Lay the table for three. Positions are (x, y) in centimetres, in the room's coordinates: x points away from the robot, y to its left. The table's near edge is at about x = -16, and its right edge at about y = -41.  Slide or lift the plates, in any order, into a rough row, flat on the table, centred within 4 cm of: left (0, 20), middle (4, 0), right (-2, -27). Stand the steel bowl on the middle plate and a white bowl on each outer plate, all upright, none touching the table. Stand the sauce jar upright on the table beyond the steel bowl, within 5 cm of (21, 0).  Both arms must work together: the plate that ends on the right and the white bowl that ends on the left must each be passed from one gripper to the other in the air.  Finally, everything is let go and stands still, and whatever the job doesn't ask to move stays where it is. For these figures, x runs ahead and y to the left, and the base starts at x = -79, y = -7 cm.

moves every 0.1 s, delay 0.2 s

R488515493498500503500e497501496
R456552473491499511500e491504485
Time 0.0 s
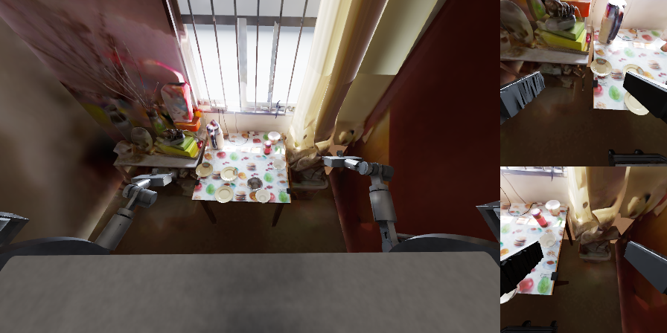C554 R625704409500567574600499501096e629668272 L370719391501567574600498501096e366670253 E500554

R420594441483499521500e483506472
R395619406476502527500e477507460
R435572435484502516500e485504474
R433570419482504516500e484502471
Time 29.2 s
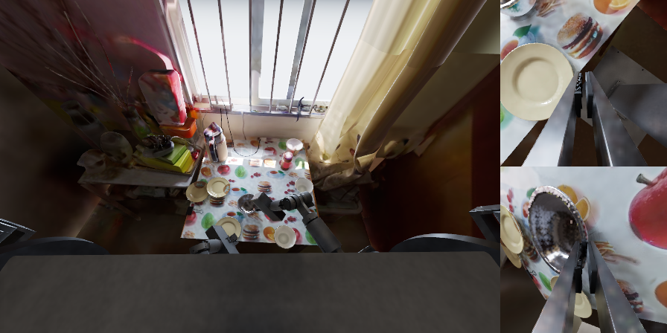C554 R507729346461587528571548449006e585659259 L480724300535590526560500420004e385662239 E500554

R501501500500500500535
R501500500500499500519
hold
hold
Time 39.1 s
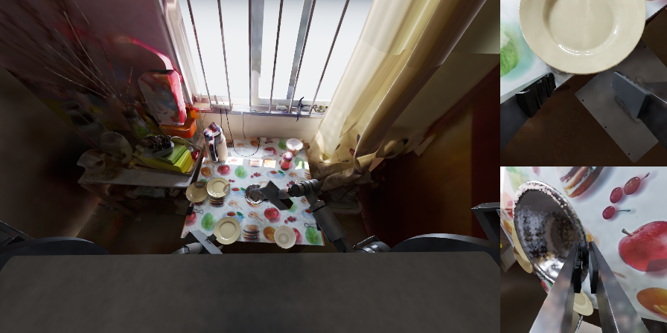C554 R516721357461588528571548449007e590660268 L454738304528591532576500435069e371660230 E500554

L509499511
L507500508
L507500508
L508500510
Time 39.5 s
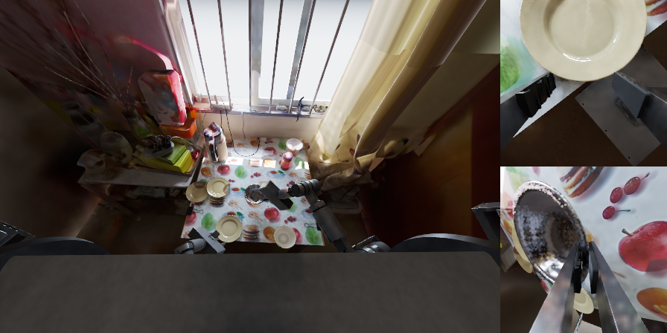C554 R516721357461588528571548449007e590660268 L457738309528590532576500435069e374661233 E500554

L509499511
L510499511
L507499508
L507500508
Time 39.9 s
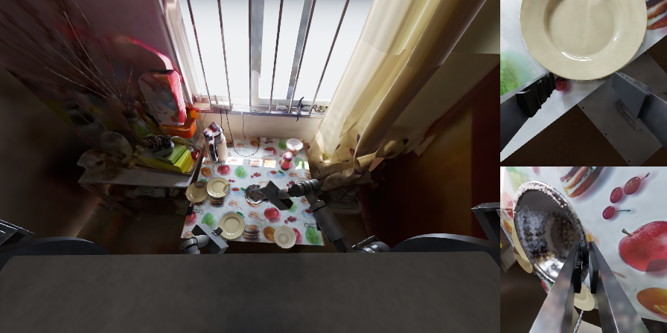C554 R516721357461588528571548449007e590660268 L461738313528590532576500435069e377662237 E500554

L508500510
L509499511
L510499511
L510500511
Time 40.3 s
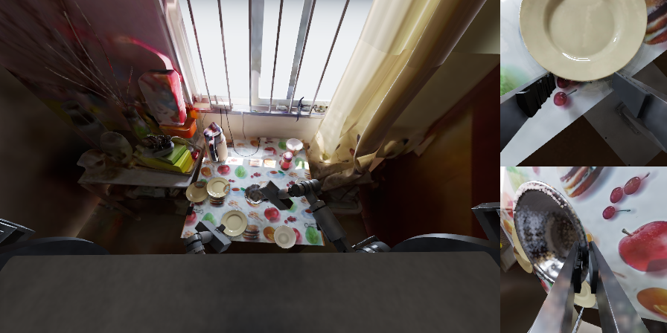C554 R516721357461588528571548449007e590660268 L464738317528590532576500435069e381662241 E500554

L509500511
L509499511
L509499511
L509500511
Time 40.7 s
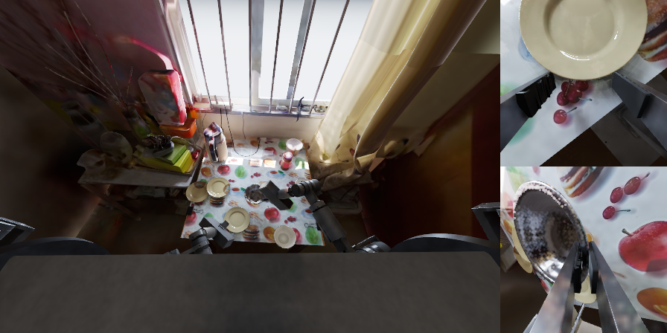C554 R516721357461588528571548449007e590660268 L468738321528591532576500435069e385663245 E500554

L509500511
L509499511
L509499511
L510499511
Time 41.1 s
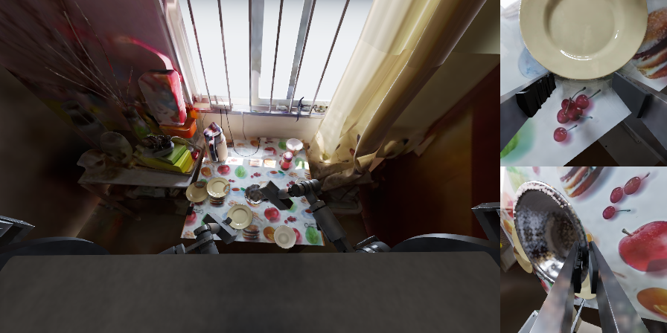C554 R516721357461588528571548449007e590660268 L472738326528591532576500435069e389663250 E500554

L510499511
L509500511e505500517
L508500510e503500517
L508499511
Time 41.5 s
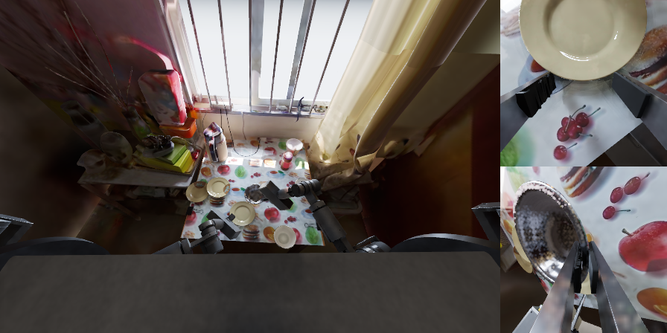C554 R516721357461588528571548449007e590660268 L476738330528591532576500435069e392662254 E500554

L509499511
L510499511
L510500511
L510500511
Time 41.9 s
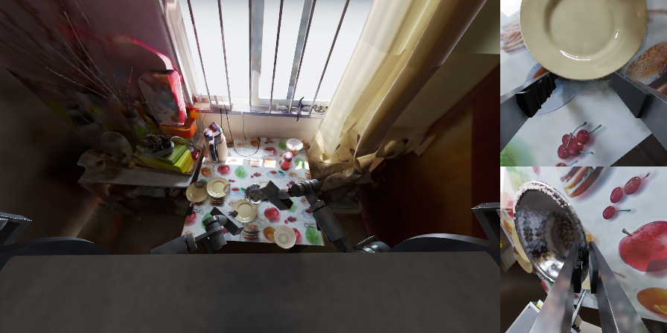C554 R516721357461588528571548449007e590660268 L479738335528591532576500435069e395662260 E500554

L509499511
L509499511e504497518
L509499510e503497518
L503499506
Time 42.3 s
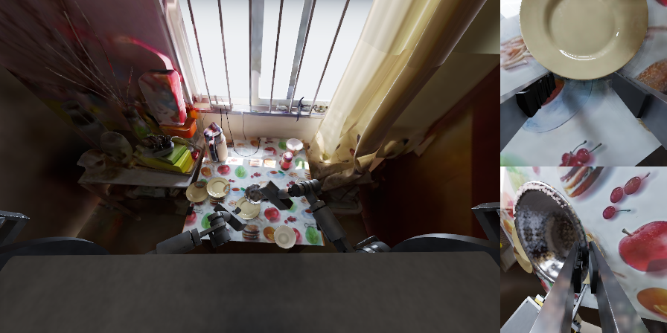C554 R516721357461588528571548449007e590660268 L484738339528591532576500435069e398661265 E500554

L500499500
L500490499
L500480500
L500469500500500500521
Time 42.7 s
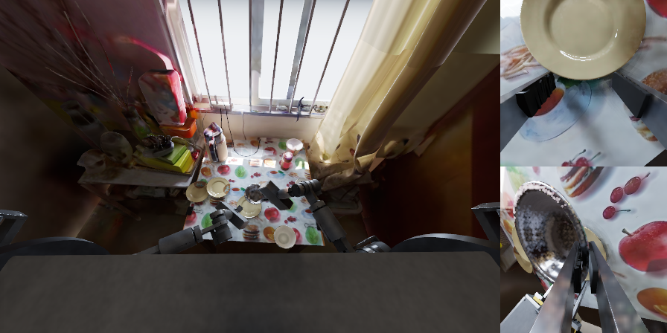C554 R516721357461588528571548449007e590660268 L484736340528591532576500435069e398660268 E500554

L500462500500500500521e496500506
L501478500500500500505e496500507
L501494501
hold
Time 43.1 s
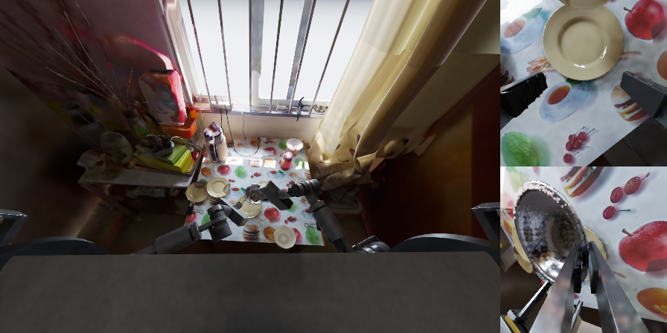C554 R516721357461588528571548449007e590660268 L484724340527591532576500435090e398661269 E500554

hold
hold
L496501509501497500500e499500502
L485504532503489500500e500499510
L471505560505480500500e501497520
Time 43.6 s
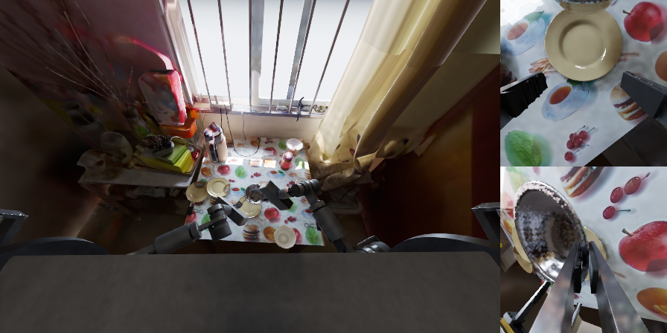C554 R516721357461588528571548449007e590660268 L484724341527590533577501436090e398660271 E500554

L459504580508474499500e502495527
L451500591510471499500e502493532
L447497590510471498500e503491534
L448493583511473496500e502490532
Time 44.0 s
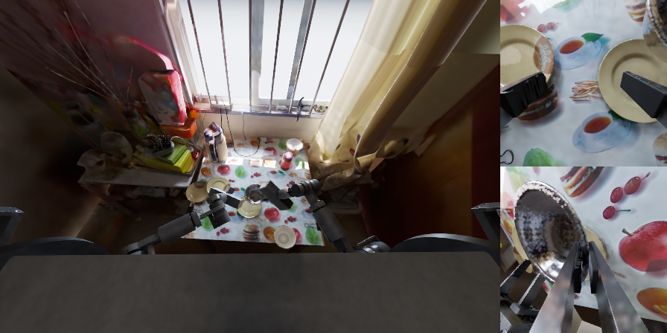C554 R516721357461588528571548449007e590660268 L467726373512586550595505469090e398658280 E500554

L452492569510477496500e501491528
L463493551507483497500e501492523
L478495530504490498500e501494514
L491497512502496499500e500498505
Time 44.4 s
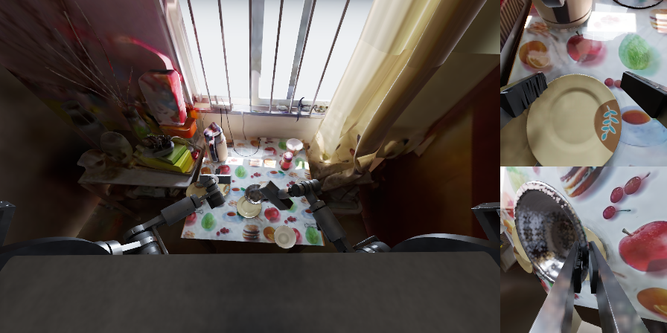C554 R516721357461588528571548449007e590660268 L448723402497577563600501504090e399655291 E500554

L498500502
hold
hold
hold
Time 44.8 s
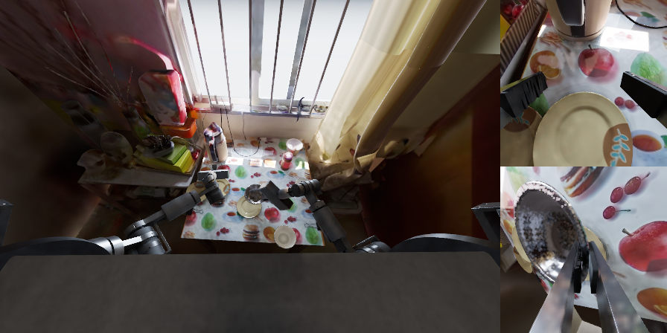C554 R516721357461588528571548449007e589660267 L446723405495576564600500507090e399654293 E500554

R490505490e495499492
R472512470e487497479
R467512464e486496477
R482505481e492498488
R496500496
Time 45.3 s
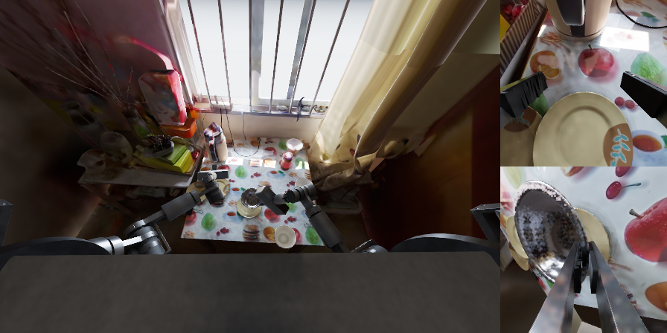C554 R508725348461588528571548449007e587660263 L446723405495576564600500507090e399654293 E500554

hold
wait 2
R500506500
R500512499
R500514499
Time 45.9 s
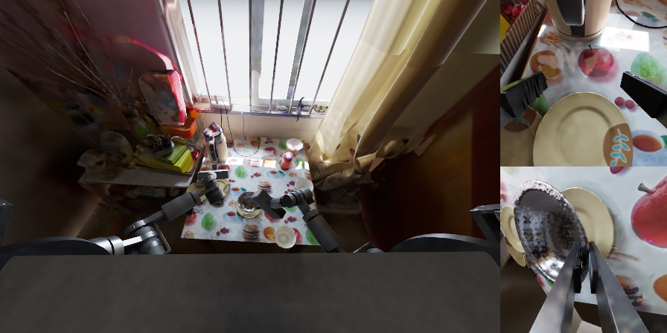C554 R506726347461588528571548449007e586659261 L446723405495576564600500507090e399654293 E500554

R500514500
R500514500
R500510500
R500505500
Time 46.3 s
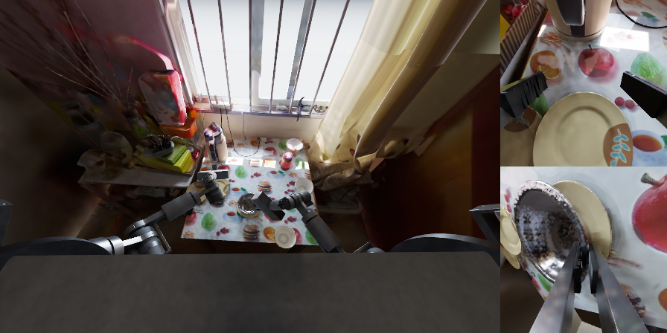C554 R506732347461588528571548449007e586659261 L446723405495576564600500507090e399654293 E500554

R500503500
R500502500500500500514
R500500500500500500514
R500500500500500500508
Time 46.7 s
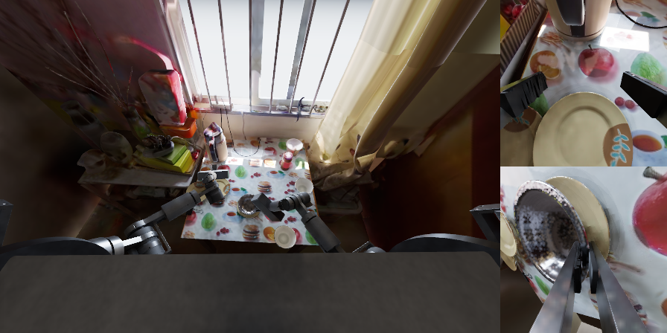C554 R506734347461588528571548449012e586659262 L446723405495576564600500507090e399654293 E500554

hold
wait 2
R506490496
R511480492
R513478490500500500525
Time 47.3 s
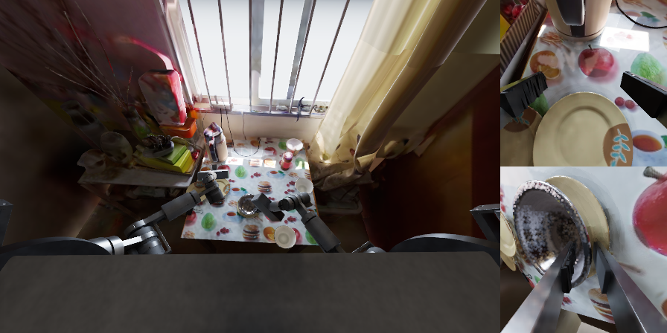C554 R507732347461588528571548449020e587660261 L446723405495576564600500507090e399654293 E500554

R513478490500500500525e511504489
R508488495500500500507e508503495
R502498499
hold
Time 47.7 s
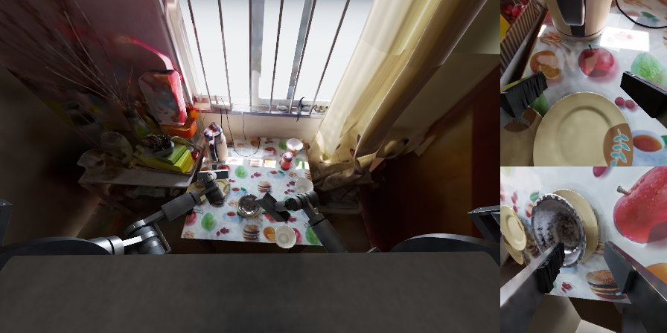C554 R512724343461588528571548449045e590661257 L446723405495576564600500507090e399654294 E500554

hold
L501508500e501499501
L502526500e505497504
L501538499e507495505
L499532498e506496504
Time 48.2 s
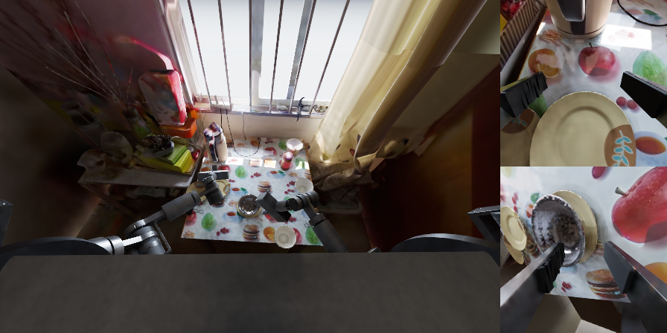C554 R512724343461588528571548449045e590661257 L446728406495576565600500507090e400654294 E500554

L499513499e503498502
hold
hold
hold
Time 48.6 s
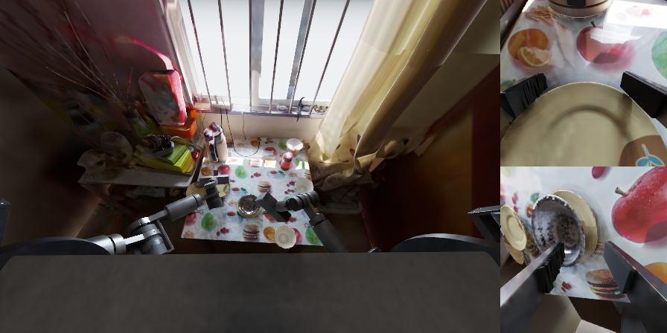C554 R512724343461588528571548449045e590661257 L445736405495576564600500507090e401653295 E500554

hold
L504500495500503500500
L507500490500506500500
L507501487500506500500
L506501489500505500500
L506501489499505500500
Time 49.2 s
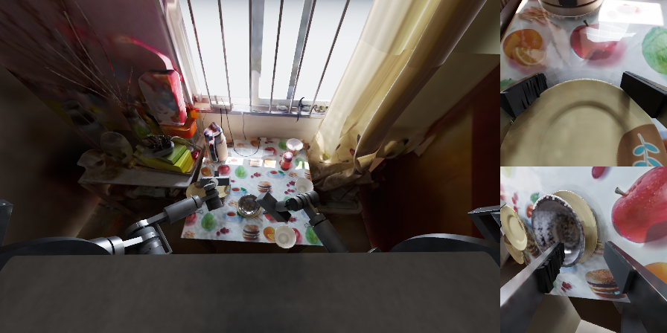C554 R512724343461588528571548449045e590661257 L448735402500576565600500501090e400654292 E500554

L507501488499506500500
L507501488500506500500
L506501489500505500500
L506501488500506500500
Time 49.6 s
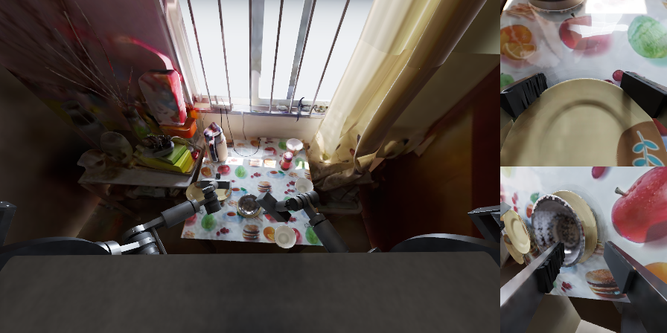C554 R512724343461588528571548449045e590661257 L452736397505576564600500492090e397657289 E500554

L506500488500507500500
L506501487500508500500
L504501491500505500500
L504501491500505500500
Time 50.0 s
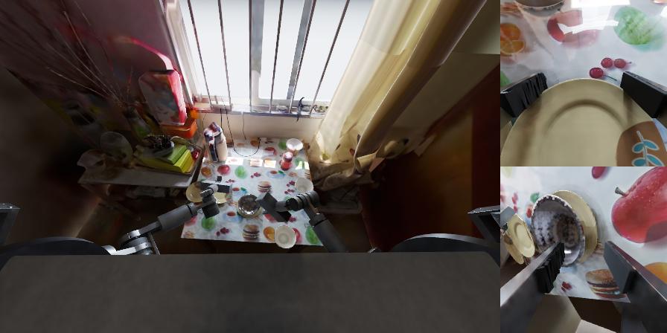C554 R512724343461588528571548449045e590661257 L455736392512576564598500482090e393658285 E500554

L506500488500507500500
L506501487500507501500
L504501491500505500500
L503500490500506500500
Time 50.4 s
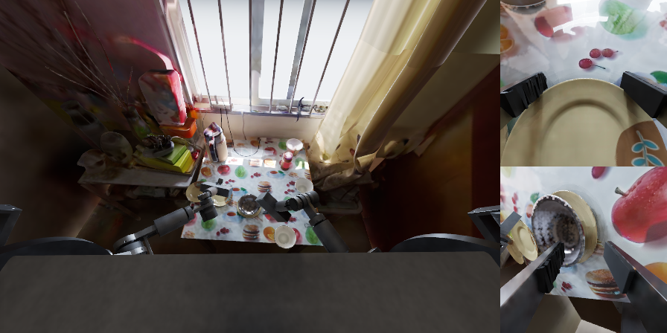C554 R512724343461588528571548449045e590661257 L457736388517576562596500473090e390660282 E500554

L503500487500507500500
L504501486500507500500
L503501491500505500500
L502501491499506500500
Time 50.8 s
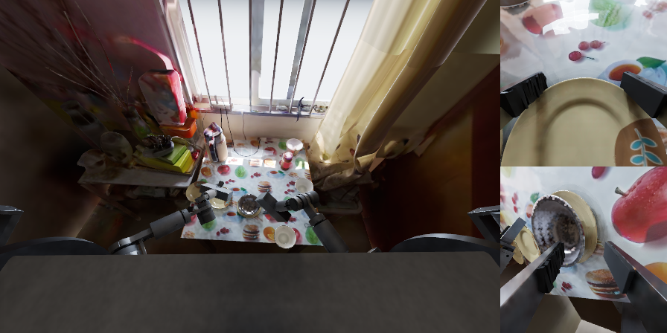C554 R512724343461588528571548449045e590661257 L459736383524576560593500464090e386661280 E500554

L503501487499508500500
L504500486500508500500
L502500490500505500500
L501501490500505500500
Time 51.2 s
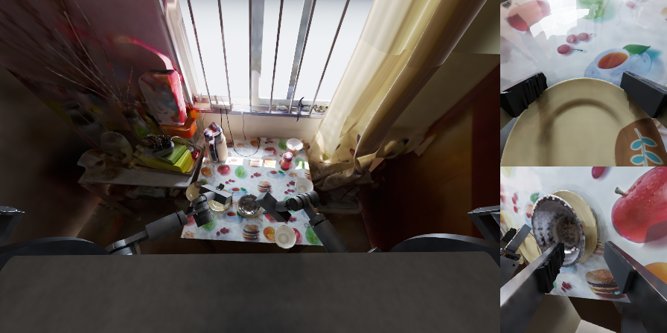C554 R512724343461588528571548449045e590661257 L461736378530576557589500454090e382662279 E500554

L501501487500507500500
L501501486500507501500
L500500490500505501500
L500500490500505500500
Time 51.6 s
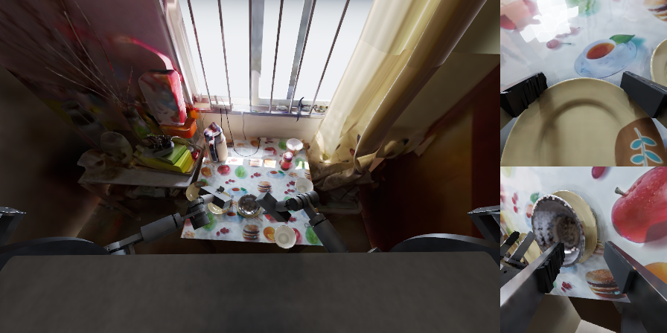C554 R512724343461588528571548449045e590661257 L461736373535576554584500446090e377662278 E500554

L501501487500507500500
L501501486500508500500
L500500490500505500500
L498501490500504500500
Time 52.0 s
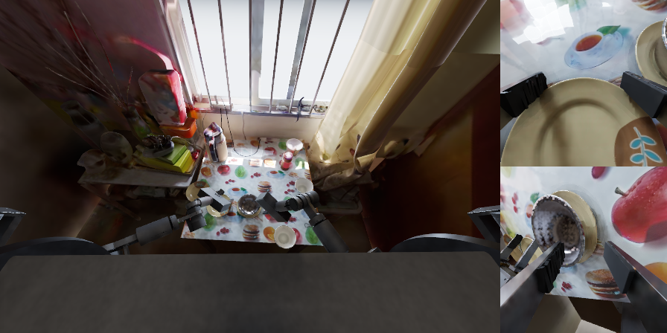C554 R512724343461588528571548449045e590661257 L462736368540576551578500438090e372662277 E500554

L499501487500506500500
L498501486500507500500
L498500490500505500500
L498500489500505500500
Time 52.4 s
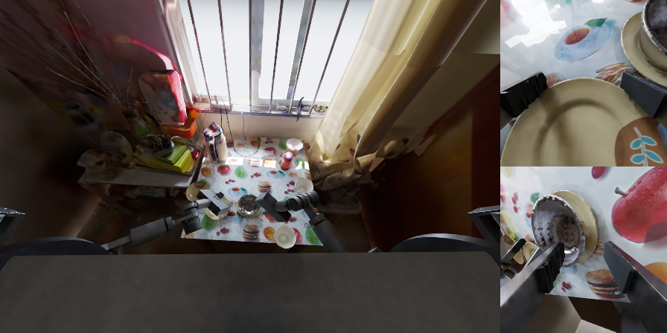C554 R512724343461588528571548449045e590661257 L462736363544576547573500432090e367662277 E500554

L498500487500506500500
L497501486500506501500
L498501489500505500500
L500501496
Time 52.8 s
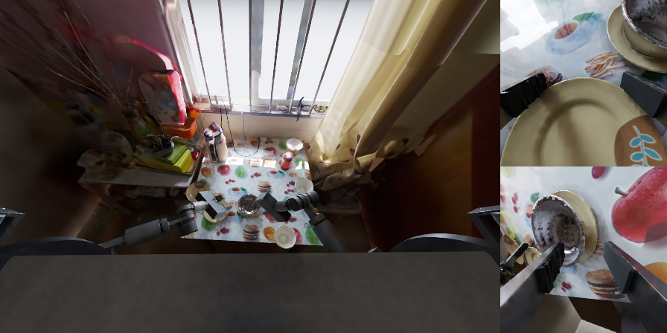C554 R512724343461588528571548449045e590661257 L461736358548576543567500426090e362661277 E500554

L500501501
L500490501
L500480500
L500469500500500500460
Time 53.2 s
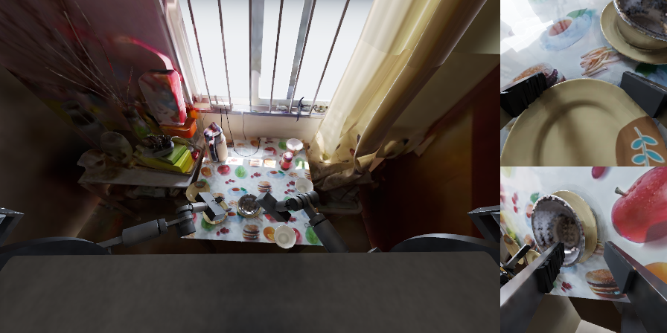C554 R512724343461588528571548449045e590661257 L461734357549576542566500424090e360661278 E500554

L500461500500500500460
L489462503500500500484
L477465505
L472465506
